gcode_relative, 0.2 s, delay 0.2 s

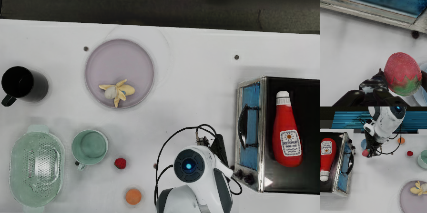R 364 -188 98, -9 -36 -93, -97 -17 16, 46. Camera 491 34 1054, 5 -4 -100, 2 -100 4

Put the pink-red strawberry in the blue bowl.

G91 G1 X-21.3 Y1.7 Z2.1 A4.9 B2.3 C11.6 S5.7
